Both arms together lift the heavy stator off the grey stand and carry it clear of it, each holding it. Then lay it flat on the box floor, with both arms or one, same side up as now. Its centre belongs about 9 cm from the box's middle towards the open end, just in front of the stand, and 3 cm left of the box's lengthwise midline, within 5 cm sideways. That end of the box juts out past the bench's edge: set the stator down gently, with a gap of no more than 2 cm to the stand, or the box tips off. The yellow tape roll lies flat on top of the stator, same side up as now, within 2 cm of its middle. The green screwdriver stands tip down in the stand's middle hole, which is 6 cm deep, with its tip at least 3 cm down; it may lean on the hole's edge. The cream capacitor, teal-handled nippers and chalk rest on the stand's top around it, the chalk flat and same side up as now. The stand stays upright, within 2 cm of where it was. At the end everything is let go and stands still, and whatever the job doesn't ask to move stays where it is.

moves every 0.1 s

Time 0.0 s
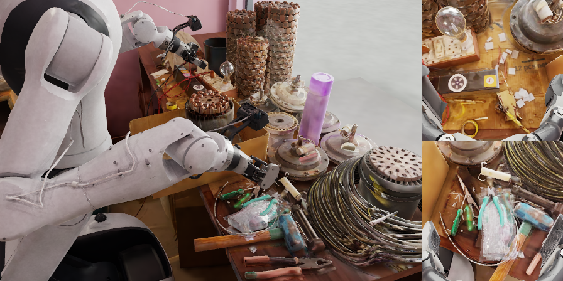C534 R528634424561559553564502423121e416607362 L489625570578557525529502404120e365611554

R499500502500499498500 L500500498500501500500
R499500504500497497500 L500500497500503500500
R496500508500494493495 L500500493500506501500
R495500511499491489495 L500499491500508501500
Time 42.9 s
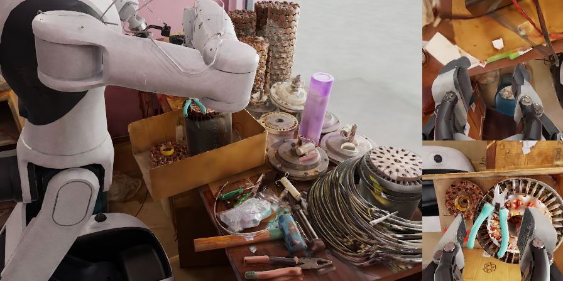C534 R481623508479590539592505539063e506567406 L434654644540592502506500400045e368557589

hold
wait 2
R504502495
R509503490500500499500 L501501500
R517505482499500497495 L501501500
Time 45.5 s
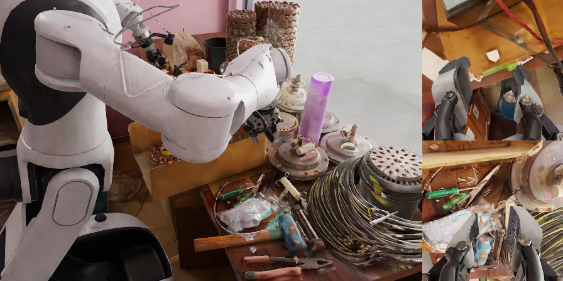C534 R534641457506596529592484535033e494568369 L438663642541591499498499400045e374562589

R523523481499501498500 L499505499
R523524481498502498500 L500505499500502500500
R522525482498501498500 L500505500
R522524483 L499505500
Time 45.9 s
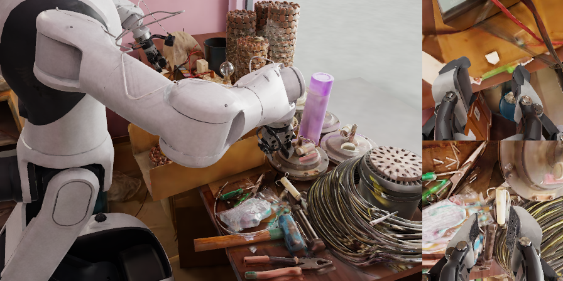C534 R544650450510596527592481534033e494570369 L438664642541591498496499400045e375563589

R519522484498500499500 L498503500
R513515489 L498502500
R510513492499501499500 L498502500
R510512493 L499502500
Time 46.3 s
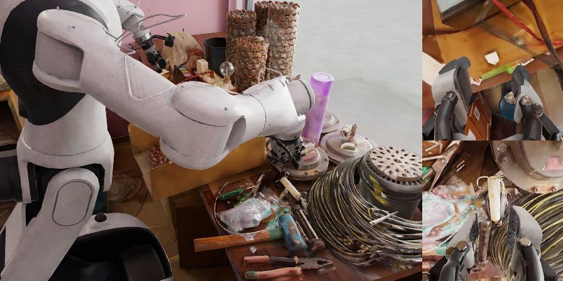C534 R550656446512596526592479533033e494572370 L438665642541591498496499400045e375563589

R509512492 L499502500
R507510494499500499500 L499502500
R506508495 L498502500
R503505498e504494503 L498501500
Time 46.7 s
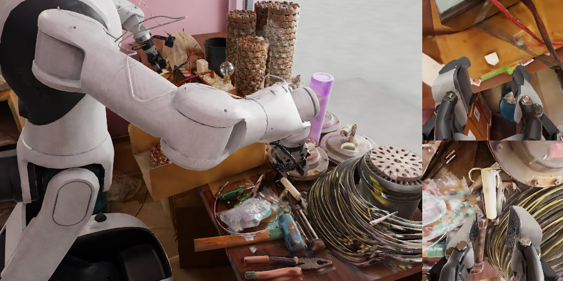C534 R553659444513596525592478533033e494573371 L438665642541591498496499400045e376564589

R502505498e504493503 L498501500
R504503497
R505503497
R504504497
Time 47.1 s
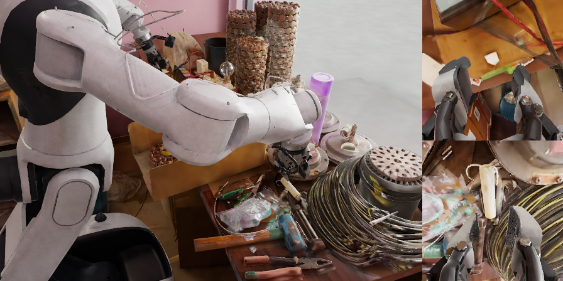C534 R554660443513596525592478533033e495571372 L438665642541591498496499400045e376564589

R504505497
R503505497499500499500
R500503499
R499502500e502496502
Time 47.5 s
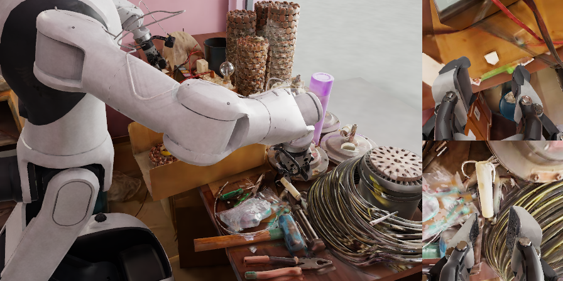C534 R555661442514596525592478533033e495571372 L438665642541591498496499400045e376564589

Re502496502
hold
hold
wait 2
R500506502500498500500 L502507500
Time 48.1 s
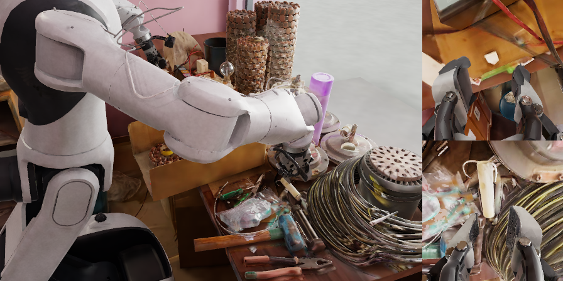C534 R555662442515596525591477534033e496571373 L438666642541591498496500400045e376564589

R500512503 L503512500
R498519502499497500500 L503518499
R498522502499497500500 L503520500
R498519501 L501519500
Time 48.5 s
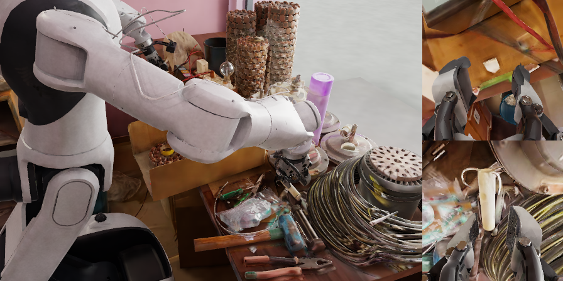C534 R555668443514596525590477537033e497573375 L439672642541591498496500400045e380568589

R499516500 L500516500
R499513499 L499513501
R499513499 L500511500
R499508499499500500467 L500506500500501500460
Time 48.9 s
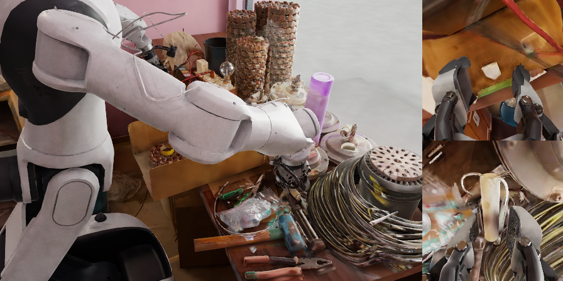C534 R555673443514596525590477537026e497575377 L439677642541591498496500400038e383572588

R499504499499500500467e503496503 L500503500500501500460
R499502500500500500480e503494502 L500501501500500500469
R498502499500499500484 L501501500500500500481
R498497499499500500484 L501496500500500500481
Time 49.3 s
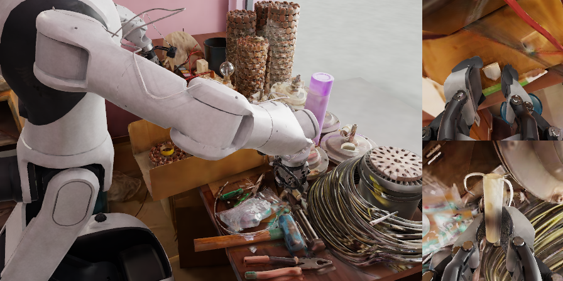C534 R556673443514596525590477537017e498573378 L439677642541591498495500400020e384572588

R498493499499500500484 L500490500500500500481
R496482501 L501475500
R494473501 L503463500
R490469504 L506457501
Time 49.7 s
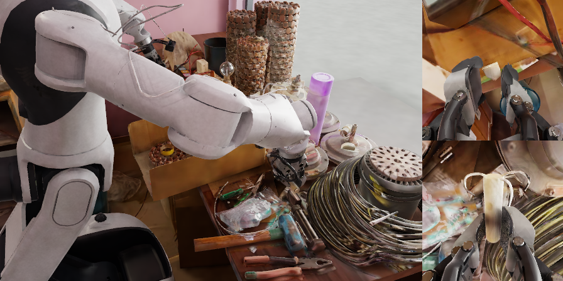C534 R553666444514596524590478537017e497570375 L438668642539592498495500400020e378565589

R486470505 L506458500
R488479504 L506468500
R493486503 L506478500
R497493500 L504489499
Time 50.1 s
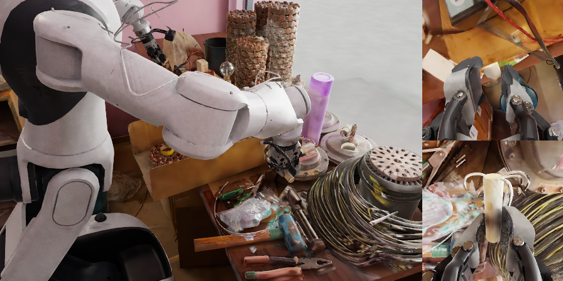C534 R549659445514596524590477537017e495568371 L438657642540592498495500400020e372560589

R499497500 L503495500
L502498500
L503498500
L503498500
L503498500
L503498500
L503498500
hold
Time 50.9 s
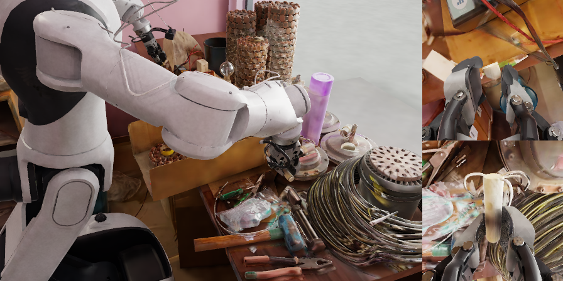C534 R549658445514596524590477537017e495567371 L439656642540591498495500400020e372559589

hold
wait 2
R497494503500501501490 L501498496
R495489506500503501490 L502496492
R491478513501505500490 L503493487
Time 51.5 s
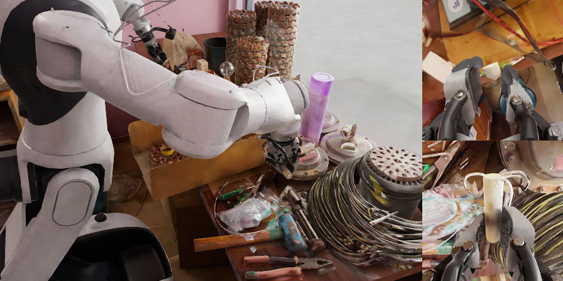C534 R547656446514596524591478535017e495567370 L440656641540591498495500400020e371559589

R487472517501507500490 L504491483
R487472517501505500490 L504491484
R487473517500505500490 L505491482
R486473518500507500490 L505490481500502500490
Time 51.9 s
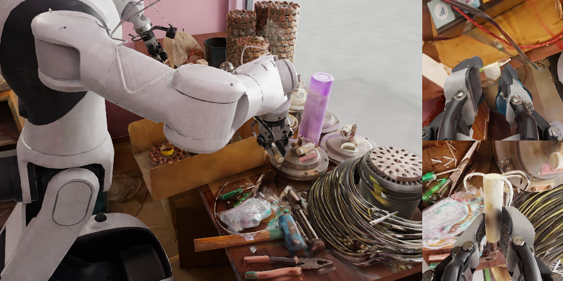C534 R541645452516596522595479525017e496564370 L441652633540592498495500400020e366555588

R488477517501505500490 L505491483
R486479518501505500490 L506491482500504500490
R483479520500507500490 L507491477500506500490
R479480525500507501490 L510490474500508499490
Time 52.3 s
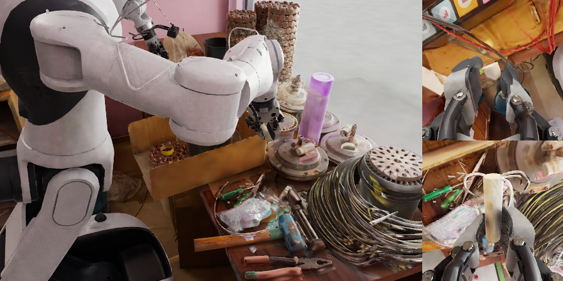C534 R535637459517596520597480514017e497562373 L444648625540591494488499401020e363553587

R478482525500507501490 L510490474500508500490
R477485526501507500490 L509490474500508500490
R476486527501507500490 L510490474501508499490
R475488526500507501490 L509491475501508500490
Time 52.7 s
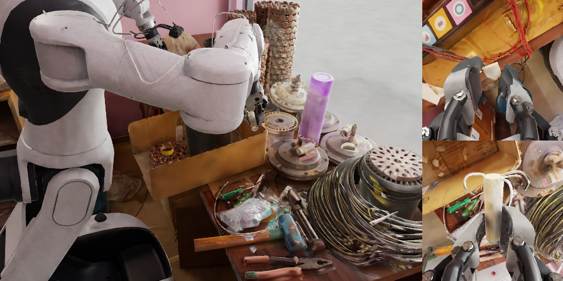C534 R526631468519597518598480502017e501561380 L448645615539591490477500403020e362552587

R475487527500507501490 L509491474500509500490
R476488527500507500490 L510490474500509500490
R476489528500507500490 L509491474500508500490
R477492529500506501490 L510490474500509499490
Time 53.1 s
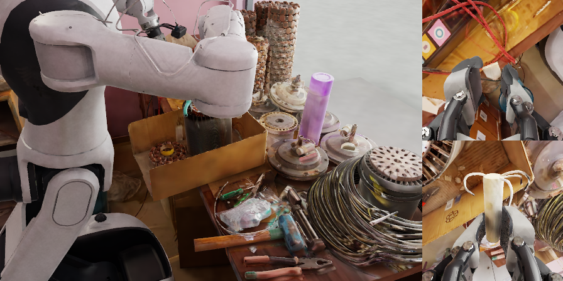C534 R516627478520597515598481491017e504560390 L452641604538591485466499406020e362552587

R478493531501504501490e508484533 L510491474500509500490
R482496532501504500490e507482535 L510491475500508500490
R486498531499503499490 L511490473500509499490
R485501533499502500490 L510490473500509499490
